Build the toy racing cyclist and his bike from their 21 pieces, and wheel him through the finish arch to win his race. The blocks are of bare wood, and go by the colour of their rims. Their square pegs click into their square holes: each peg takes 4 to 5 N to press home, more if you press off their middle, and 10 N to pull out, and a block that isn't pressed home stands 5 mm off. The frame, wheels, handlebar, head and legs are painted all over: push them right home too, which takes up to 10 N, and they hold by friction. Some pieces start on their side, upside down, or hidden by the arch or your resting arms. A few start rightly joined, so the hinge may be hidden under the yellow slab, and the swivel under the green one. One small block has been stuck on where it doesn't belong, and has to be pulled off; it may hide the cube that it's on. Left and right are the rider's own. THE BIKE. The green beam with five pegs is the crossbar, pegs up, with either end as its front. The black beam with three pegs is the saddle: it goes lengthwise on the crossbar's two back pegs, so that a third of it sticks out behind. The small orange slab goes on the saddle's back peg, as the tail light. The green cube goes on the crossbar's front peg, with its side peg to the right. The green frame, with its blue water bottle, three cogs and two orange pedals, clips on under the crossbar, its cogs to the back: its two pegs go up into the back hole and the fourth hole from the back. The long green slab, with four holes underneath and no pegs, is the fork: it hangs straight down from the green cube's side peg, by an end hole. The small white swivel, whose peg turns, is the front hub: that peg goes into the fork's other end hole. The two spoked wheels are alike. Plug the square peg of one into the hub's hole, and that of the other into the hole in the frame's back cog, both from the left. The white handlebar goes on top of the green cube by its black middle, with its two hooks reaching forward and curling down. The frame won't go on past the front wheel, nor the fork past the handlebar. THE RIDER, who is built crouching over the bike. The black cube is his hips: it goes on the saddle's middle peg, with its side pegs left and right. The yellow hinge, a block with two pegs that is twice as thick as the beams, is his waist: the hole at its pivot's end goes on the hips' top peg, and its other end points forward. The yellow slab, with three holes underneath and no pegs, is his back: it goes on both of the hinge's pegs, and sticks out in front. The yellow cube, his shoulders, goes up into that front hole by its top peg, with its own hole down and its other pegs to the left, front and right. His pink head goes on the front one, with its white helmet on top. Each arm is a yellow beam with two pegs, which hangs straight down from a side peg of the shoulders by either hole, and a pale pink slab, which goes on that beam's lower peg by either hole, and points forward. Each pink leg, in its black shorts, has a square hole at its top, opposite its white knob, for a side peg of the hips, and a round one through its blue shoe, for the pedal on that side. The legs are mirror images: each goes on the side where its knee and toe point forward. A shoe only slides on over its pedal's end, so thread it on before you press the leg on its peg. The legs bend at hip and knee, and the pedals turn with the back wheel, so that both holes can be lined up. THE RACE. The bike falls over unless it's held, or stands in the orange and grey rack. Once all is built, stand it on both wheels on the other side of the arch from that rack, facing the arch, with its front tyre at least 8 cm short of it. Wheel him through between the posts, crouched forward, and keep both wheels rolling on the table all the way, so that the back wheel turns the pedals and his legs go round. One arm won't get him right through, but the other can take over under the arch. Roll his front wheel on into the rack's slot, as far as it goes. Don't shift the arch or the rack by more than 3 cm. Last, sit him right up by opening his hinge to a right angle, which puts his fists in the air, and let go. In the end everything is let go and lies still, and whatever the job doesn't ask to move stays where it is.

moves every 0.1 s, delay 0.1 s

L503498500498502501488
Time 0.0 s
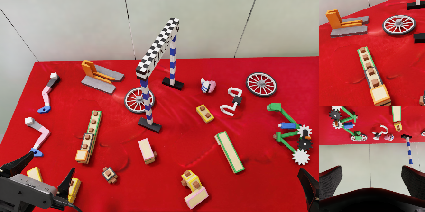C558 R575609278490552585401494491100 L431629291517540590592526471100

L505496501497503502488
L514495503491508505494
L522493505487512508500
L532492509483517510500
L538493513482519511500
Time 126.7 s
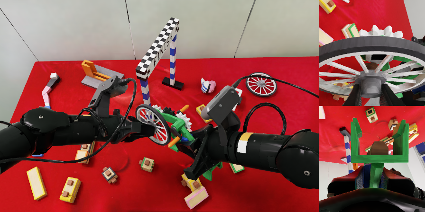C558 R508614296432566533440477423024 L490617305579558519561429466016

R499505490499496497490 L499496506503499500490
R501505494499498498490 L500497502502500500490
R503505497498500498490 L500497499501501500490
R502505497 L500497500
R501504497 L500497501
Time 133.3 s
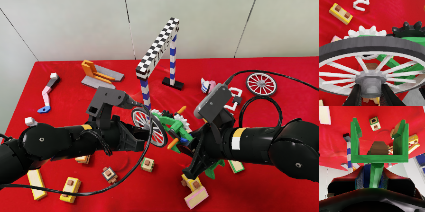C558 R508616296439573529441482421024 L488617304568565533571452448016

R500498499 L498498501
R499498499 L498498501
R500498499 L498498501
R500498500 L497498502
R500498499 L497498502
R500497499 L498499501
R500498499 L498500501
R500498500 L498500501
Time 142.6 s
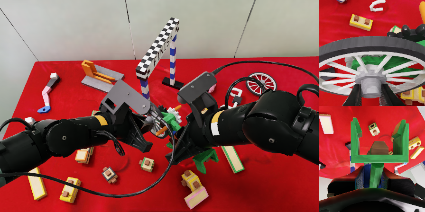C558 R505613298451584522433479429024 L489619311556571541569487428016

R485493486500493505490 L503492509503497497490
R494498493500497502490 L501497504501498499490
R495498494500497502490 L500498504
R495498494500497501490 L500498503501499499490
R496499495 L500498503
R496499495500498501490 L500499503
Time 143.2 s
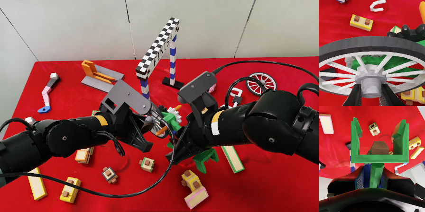C558 R505613298451584522433479429024 L489619311556571542569488428016

R496499495 L500499503
R496499495 L500498502
R496499495 L500498502
R496499495 L500498502
R496499495 L500498502
R496499495 L500498502
R496499495 L500498502
R496499495 L500499502
R499500499500499500490 L499501500499499500490
R502501502500501499490 L499502497498500500490
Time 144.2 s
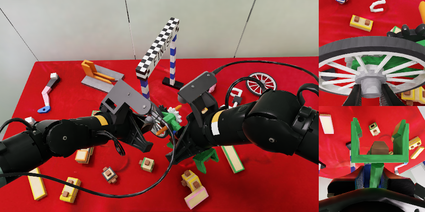C558 R505613298451584522433479429024 L489619311556571542569488428016

R502501501 L499502497
R502501501 L499502498
R502501501 L499502498
R502501501 L499502498
R502501501 L499502498
L499502498
L499502497
L499502497
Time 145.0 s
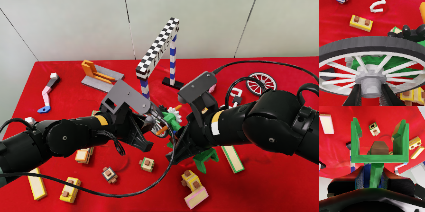C558 R505613298451584522432479429024 L489619311557571542569486429016

L499502498
L499502498
L499502498
L499502497
L499502497
L499502498
L499502498
L498502498
L498502498
L499502497
L499502497
L499502497
L499502498
L499502498
L499502498
L499502498
L499502498
L499502497
L499502497
L499502498500501501519
L499502498500501501519
L499502498499501501514
R498498501 L499502498
R497498502 L499501498
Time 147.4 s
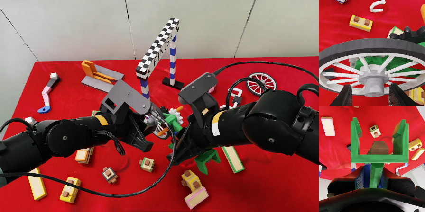C558 R506613297452585522432480430024 L489619311557571542569487429033

R497498501 L500501497
R498498501 L498499496
R498498502 L496497495
R498498502 L490489491
R497498502 L484483489
R497498501 L482482489497498499500
R497498501 L482484490495496498500
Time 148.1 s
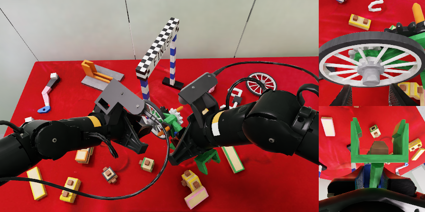C558 R506613297452585522432480430024 L486615309557571541569486429033

R497496500498503503490 L486489493489491495500
R496495498496505505490 L489493495485487493500
R494489492488512509490 L490496497479482489525
R492484486481518512490 L491497498475479487525
R491478481474524515490 L491496498472477484513
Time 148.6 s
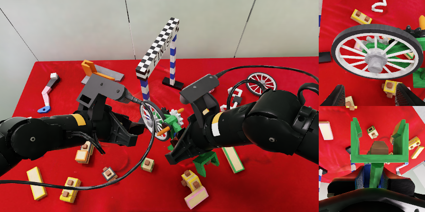C558 R505612295450585517426470440024 L481612308558572538578464449057

R490474479471526516490 L493494497470475483500
R491472482470528516490 L494493496469474482500
R491472485471529516490 L494492495469474482500
R495477498473531514490 L494492495469475482500
R497482509474533513490 L495491495469475482500
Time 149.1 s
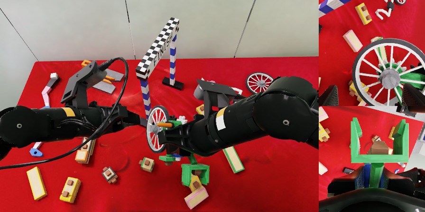C558 R502606289442581506419443486024 L478610308562571532576435496058

R500486518476535513490 L496490495469476482500
R501490523476536512490 L496489495468475483500
R498490524476535513490 L496488494468476483500
R494488525477535515490 L496488494468476483500
R482479519477533519490 L496487494468476482500
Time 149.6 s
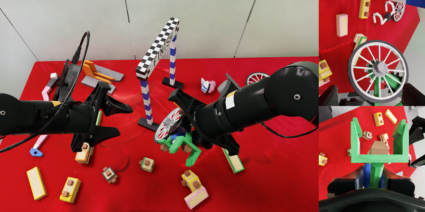C558 R504603296436576509434439545024 L475607308569567527550429550058

R472471514478531523490 L496486494468476482500
R466465509478528526490 L497486495469478483500
R464462507478525527490 L497486495470479484500
R468465504481520523490 L499489495475483487500
R474469503484516520490 L500491495479486489500
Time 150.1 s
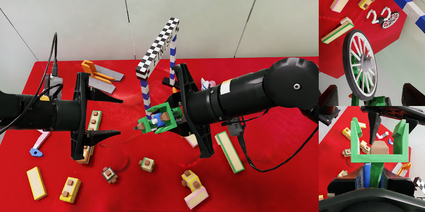C558 R493592301421559516480450584024 L473602307576559526507453588058

R482477502489511514490 L504496497485491492500
R488483502493508510490 L507499498490495495500
R492487502497505507490 L507501498494498497500
R494490502499503505490 L507503500497499499500
R496491502500501504490 L505503500
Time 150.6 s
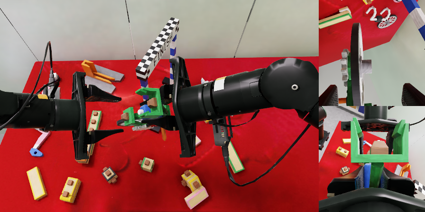C558 R489589301417553518493458590024 L474602307578557526496463593058

R496492502500501503490 L504503499
R497492502500501503490 L502503498
R497493502500501503490 L502503498
R497493501 L501503498
R497493501 L501503498
R497493502 L501503498
R497493502 L501503498
R497493502 L501503498
R497493501 L501503498
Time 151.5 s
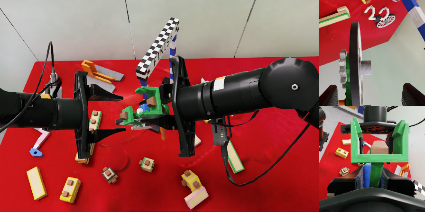C558 R489588301417552518494458591024 L475602308578557526496463593058

R497493501 L501502497
R497494502 L501501497
R497494502 L501501497
R498494502 L501501497
R498494502 L501501498
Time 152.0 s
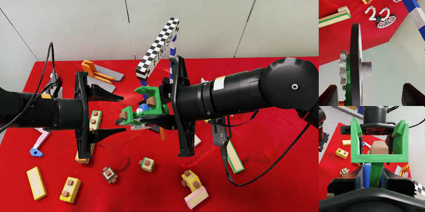C558 R489588301417552518494458591024 L475602307578557526495464593058

R498494502 L501502498
R498494502 L500502498
R498494502 L500501498
R498495502 L500501498
R498496501 L500501498
R499497501 L500501498
R499498501 L500501498
R499498501 L500501498
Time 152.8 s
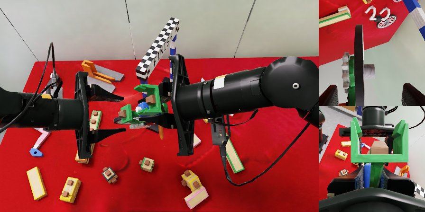C558 R488587301416551519495458591024 L475602307578557526495464593058

R499498501
R499498501
R499498501
hold
hold
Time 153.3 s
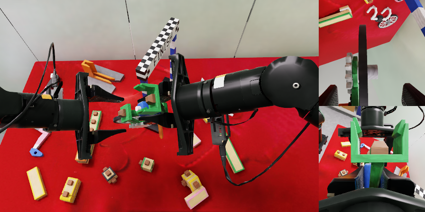C558 R488587301416551519495458591024 L475602307578557525496464593058

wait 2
R500501499 L501501500499500499500
L502502500499499499500
R500502499 L507506499499498497500
R501502498 L511509499498497496500
R501502498 L515510502499497496500
R501503498 L517510505500498497500
R501503498 L517510507
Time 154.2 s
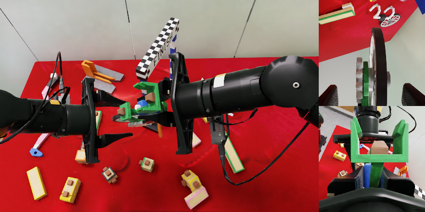C558 R488586302416550520496458591024 L479605306580555525493467594058

R501503498 L516509508
R501503498 L512507507
R501503498 L508504505
R501502498 L504502503
L502501502
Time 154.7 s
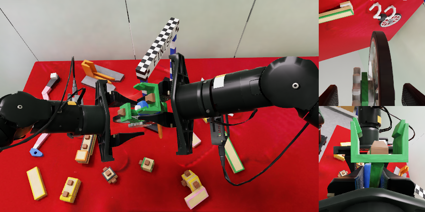C558 R488587301416550519496458591024 L484608308580554525492468594058

L501501502
L501500502
L501500502
L501500502
hold
L501500502
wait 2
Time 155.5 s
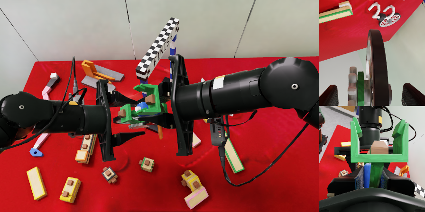C558 R488587301416550519496458591024 L484609308580554526492467594058

L500500500500500500460
L500500500500500500460
L500500500500500500460
L499500500500500500467
L499500500500500500467
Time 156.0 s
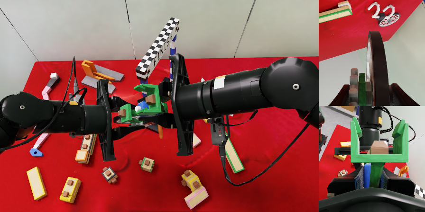C558 R488587301416550519496458590024 L484609308580554526492467594034

L499500500500500500467
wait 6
L500500500500500500519
L500500499500500500519
L500500500500500500515
hold
hold
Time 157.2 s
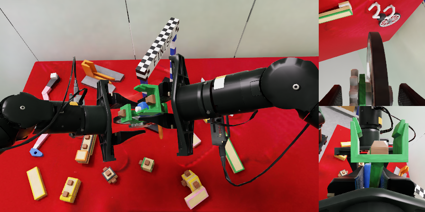C558 R488587301416550519495458591024 L484609308580554526492467594051

hold
L497497499
L494495498
L486490495
L479485492
L473482489
L470482488500501502500
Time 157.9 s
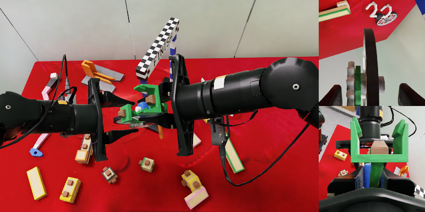C558 R488587301416550519495458591024 L480606308580553527491467594051

L472490492502503505500
L475498497504504508500
L478516505508508515500
L478528512511512521500
L476541518513518527500
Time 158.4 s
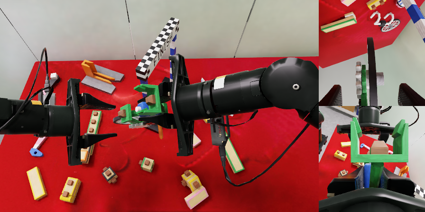C558 R488587301416550519495458591024 L469607306575562523503462592051

L473549522514521530500
L469551523515525531500
L468551523515528532500
L467548521514531531500
L466546521513532530500
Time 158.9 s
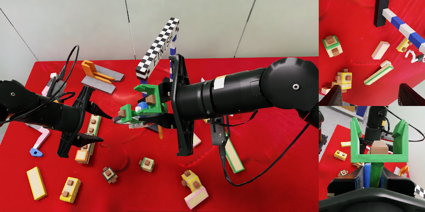C558 R488587301416550519495458591024 L459626312553584512546459579051

L467543519511534528500
L468540519510536527500
L468537518508537526500
L469536518507538525500
L471532518506538522500
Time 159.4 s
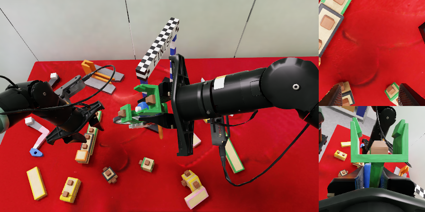C558 R488587301416550519495458591024 L446645317523597502588478542051

L473530518505537521500
L478523516503532517500
L482518514503526514500
L489510511502518509500
L493505510503512506500
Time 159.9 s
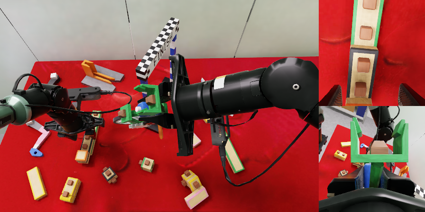C558 R488587301416550519495458591024 L437656320500600498600500499051

L497501508502507503500
L499499508503504502500
L500498507502502501500
L500498506502502501500
L500498506502502501500
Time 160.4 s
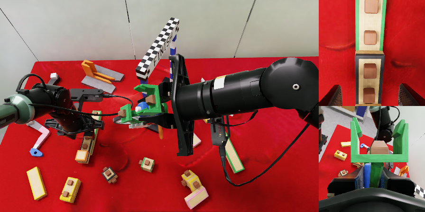C558 R488587301416550519495458591024 L436658321497600498600503492051

L500499506
L499499505
L499498506
L500498506
L500498506
L500498505
L499498505
L499498505
L500498505
L499498505
L499498505
L499498505
L499498505
L499498505
L500498505
L500499504
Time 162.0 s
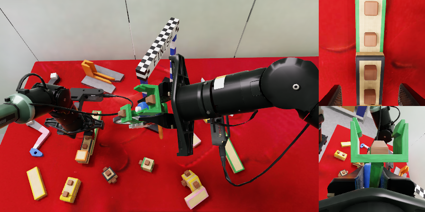C558 R488587301416550519495458591024 L435657321497600498600503491051

L500500502
L501500502
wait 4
L500502500
L499504500
L500510501
L501515501501500500500
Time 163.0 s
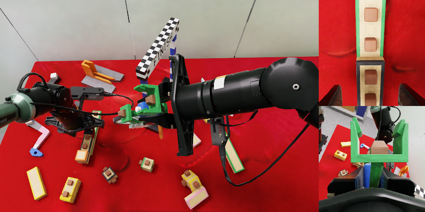C558 R488587301416550519495458591024 L436658323497600500599503490051

L500520500
L500523499
L500523498
L499522497
L499517496
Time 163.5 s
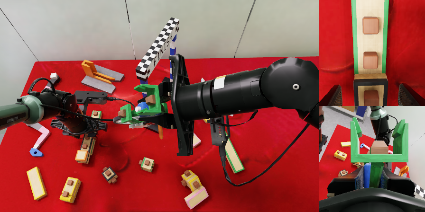C558 R488587301416550519495458591024 L436665324496600502599504489051

L499512496
L499507496
L499504496
L499503495
L498503495
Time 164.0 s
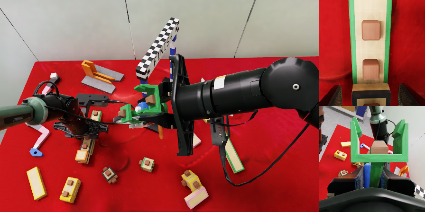C558 R488587301416550519495458591024 L436669324497600502599504489051

L499502496
L499502497
L499502497
L499501497
L499501497
L499501497
L499501497
L499501497
L499501497
L499501498
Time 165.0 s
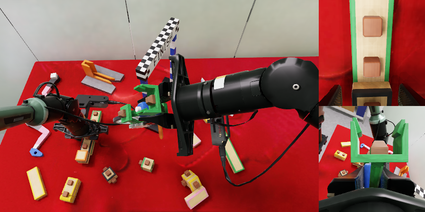C558 R488587301416550519495458591024 L436669323496600501599504490051

hold
hold
L500500500500500500460
L500500500500500500460
L500500500500500500464
